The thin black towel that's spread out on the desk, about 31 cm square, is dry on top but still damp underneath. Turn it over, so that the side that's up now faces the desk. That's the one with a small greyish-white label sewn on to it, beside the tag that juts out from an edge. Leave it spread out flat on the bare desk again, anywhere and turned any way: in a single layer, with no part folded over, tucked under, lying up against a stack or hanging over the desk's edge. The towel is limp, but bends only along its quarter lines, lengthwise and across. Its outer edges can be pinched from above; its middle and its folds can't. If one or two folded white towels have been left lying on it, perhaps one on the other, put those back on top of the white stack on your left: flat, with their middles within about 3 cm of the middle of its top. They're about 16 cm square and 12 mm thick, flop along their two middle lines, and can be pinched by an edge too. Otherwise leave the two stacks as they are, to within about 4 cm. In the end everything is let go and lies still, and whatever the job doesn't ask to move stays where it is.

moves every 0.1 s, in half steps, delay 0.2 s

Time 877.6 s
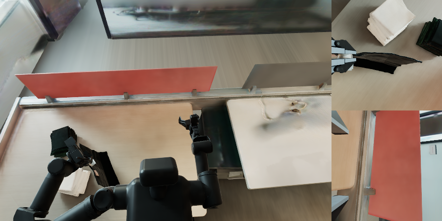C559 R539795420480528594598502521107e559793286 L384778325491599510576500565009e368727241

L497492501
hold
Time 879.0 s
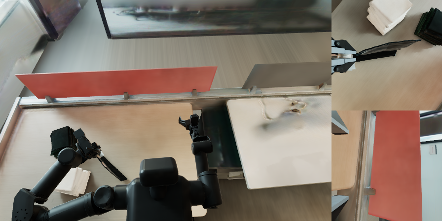C559 R539795420480528594598502521107e559793286 L397774337492599511576499565009e363720256

L541502533
L541502533501502498491
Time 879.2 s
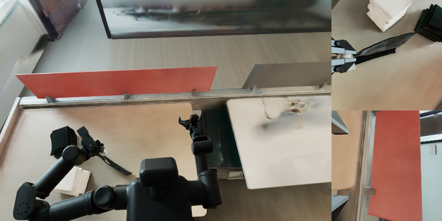C559 R539795420480528594598502521107e559793286 L401774340492599511576498565009e362720261

L540506530
L539512532501500498491
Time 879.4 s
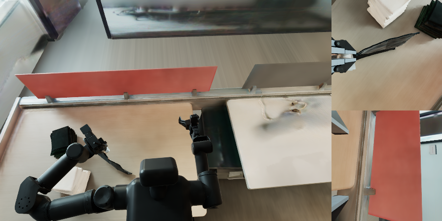C559 R539795420480528594598502521107e559793286 L405774344493599512576497565009e362720266

L541532536
L545550538501500498491
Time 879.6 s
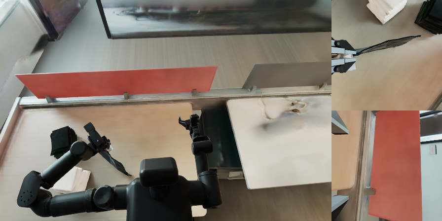C559 R539795420480528594598502521107e559793286 L409775347494599512576497565009e362721272

L554570542502500497491
L558580547
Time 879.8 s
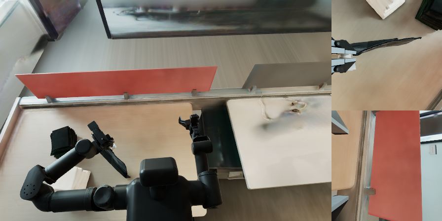C559 R539795420480528594598502521107e559793286 L414778351494599513576496565009e362721278

L561586546499502497491
L563586547
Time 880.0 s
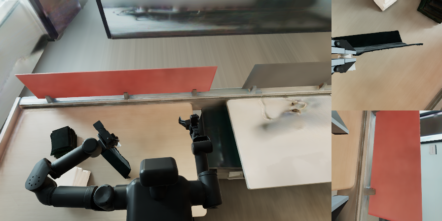C559 R539795420480528594598502521107e559793286 L419785356495599515576494565009e363723286

L561588549499500497491
L561588549
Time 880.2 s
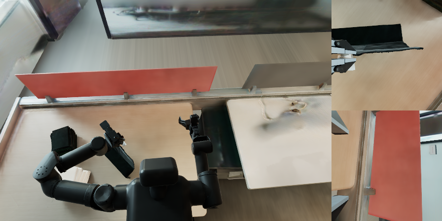C559 R539795420480528594598502521107e559793286 L426794361496599515576493564009e366726295

L560588548501500498491
L561586549
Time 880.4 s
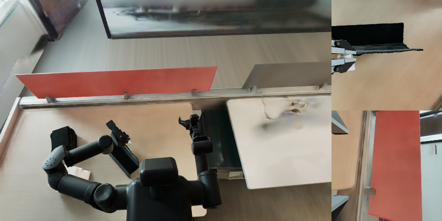C559 R539795420480528594598502521107e559793286 L432802366497599516576492564009e370730303

L560588548501500498491e560528574
L560588550e565528570
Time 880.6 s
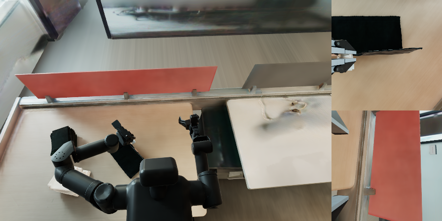C559 R539795420480528594598502521107e559793286 L438811372498599517576490564009e375734311

L555584552502500501491
L558584554502498497491
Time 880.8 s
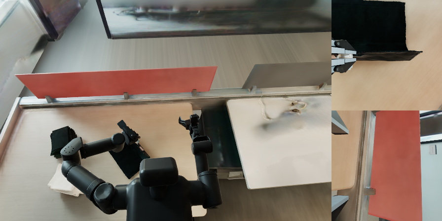C559 R539795420480528594598502521107e559793286 L445819377500599517576489564009e381737318

L554578546
L550568541
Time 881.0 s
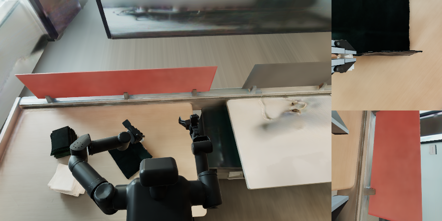C559 R539795420480528594598502521107e559793286 L450825381500598518576489564009e387740323

L543556537
L536554530
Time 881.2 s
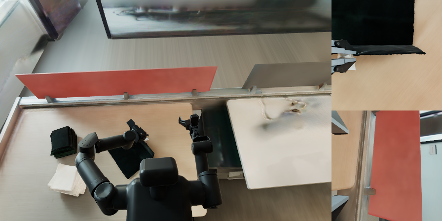C559 R539795420480528594598502521107e559793286 L458834388502598519576486564009e396745329

L537546531
L541540533
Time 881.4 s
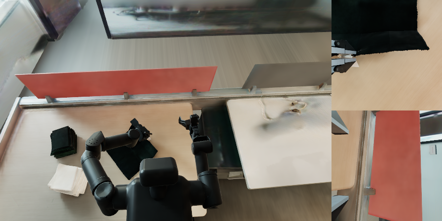C559 R539795420480528594598502521107e559793286 L462839392501598519575487564009e402747332

L535528527
L523518519
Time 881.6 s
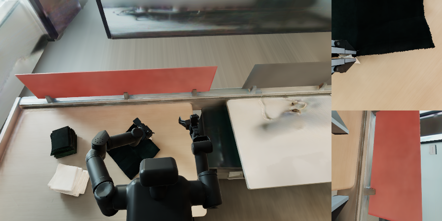C559 R539795420480528594598502521107e559793286 L466843395501598518575488564009e409750334

L510510511
L504504505
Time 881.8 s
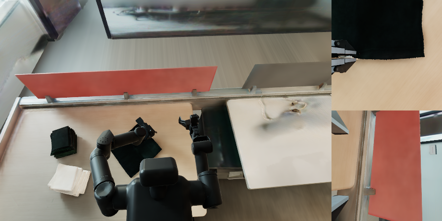C559 R539795420480528594598502521107e559793286 L469845397501598518576488564009e414751335

hold
hold
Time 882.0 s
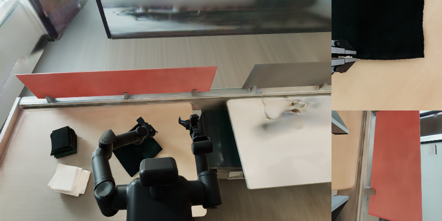C559 R539795420480528594598502521107e559793286 L470846398501598518575488564009e415752336

hold
L499500502503500499533
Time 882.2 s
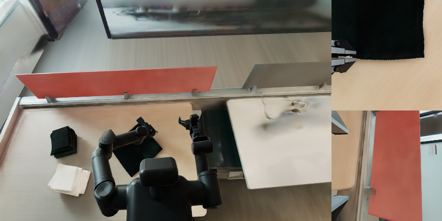C559 R539795420480528594598502521107e559793286 L470846398501598518575488565009e415752336

L500500500503500499533
L498500499500500500527
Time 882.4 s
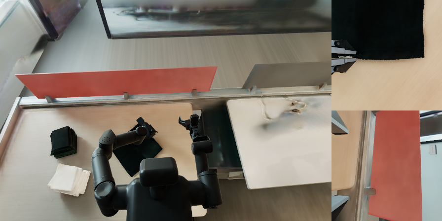C559 R539795420480528594598502521107e559793286 L470846398501598518575487565012e415752336

L500500500500500500509
hold
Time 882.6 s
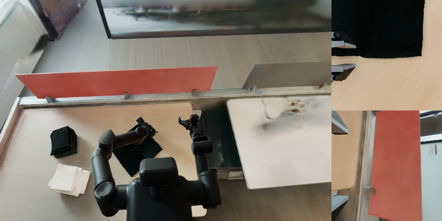C559 R539795420480528594598502521107e559793286 L470846398501598519575487564036e415752336

hold
hold
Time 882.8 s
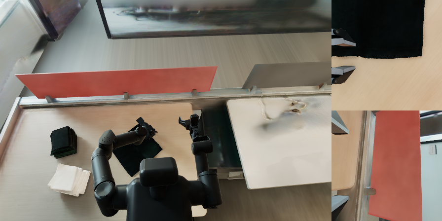C559 R539795420480528594598502521107e559793286 L470846398501598519575487565041e415752336

hold
hold
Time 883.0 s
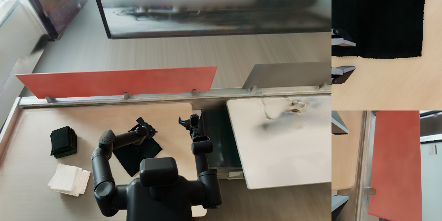C559 R539795420480528594598502521107e559793286 L470846398501598519575487565041e415752336

hold
hold
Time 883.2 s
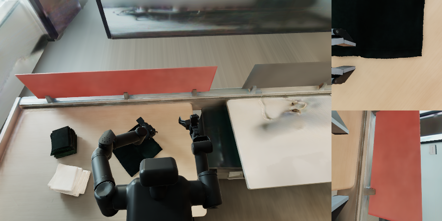C559 R539795420480528594598502521107e559793286 L470846398501598519575487565041e415752336

hold
L500482500
L500464500
L492436505
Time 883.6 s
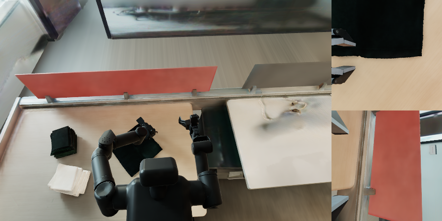C559 R539795420480528594598502521107e559793286 L470846398501598519575487564041e415751336

L488420504
L465406506
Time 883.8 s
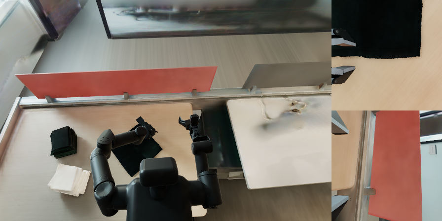C559 R539795420480528594598502521107e559793286 L470842398501598518575488564041e413750336

L448400503
L436404504
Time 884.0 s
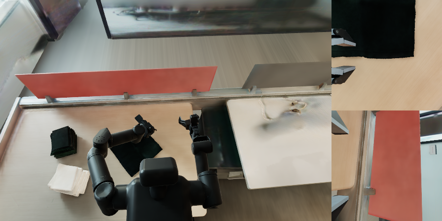C559 R539795420480528594598502521107e559793286 L468834397501598518575488564041e408746335

L440412502
L450428501e450474475
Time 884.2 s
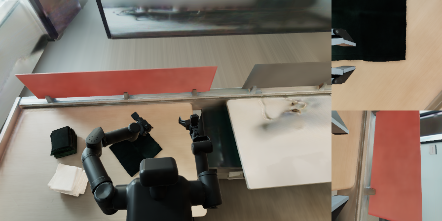C559 R539795420480528594598502521107e559793286 L462825397501598518575488565041e401741334

L458440502e462482478
L474460500
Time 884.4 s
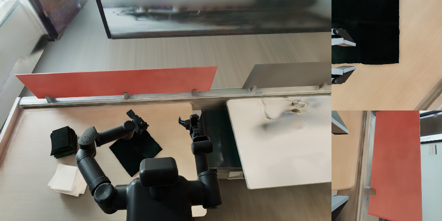C559 R539795420480528594598502521107e559793286 L455817397501598518575488565041e395737331

L482472503
L493484500
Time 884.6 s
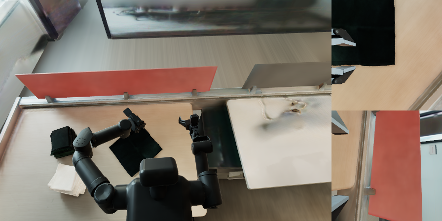C559 R539795420480528594598502521107e559793286 L452812397501598519575487565041e392736329

L497492501
hold
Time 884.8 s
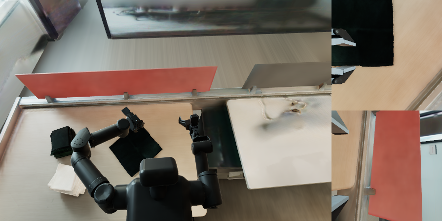C559 R539795420480528594598502521107e559793286 L450810397501598519575487565041e391735328

hold
hold
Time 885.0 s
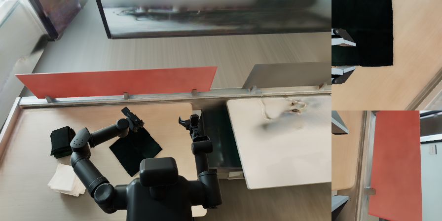C559 R539795420480528594598502521107e560793286 L450809397501598519575487564041e390734328

hold
hold
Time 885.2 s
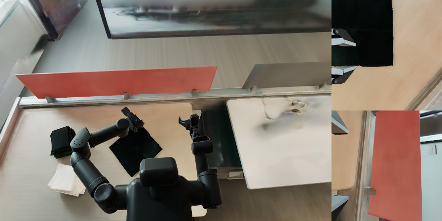C559 R539795420480528594598502521107e560793286 L450809397501598519575487565041e390734328

hold
hold
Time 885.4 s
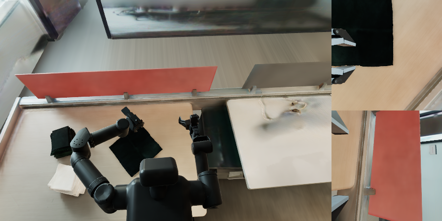C559 R539795420480528594598502521107e560793286 L450809397501598519575487565041e390734328

hold
hold
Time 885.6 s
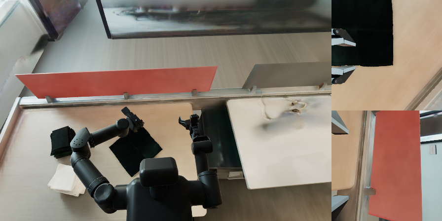C559 R539795420480528594598502521107e560793286 L450809397501598519575487565041e390734328

hold
hold
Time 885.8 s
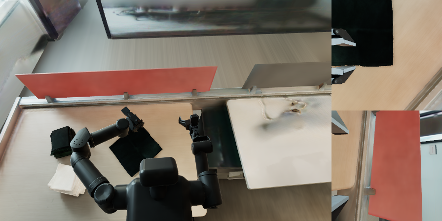C559 R539795420480528594598502521107e560793286 L450809397501598519575487565041e390734328

hold
hold
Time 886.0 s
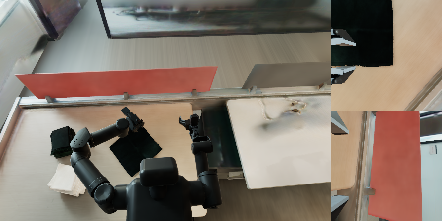C559 R539795420480528594598502521107e560793286 L450809397501598519575487565041e390734328

done
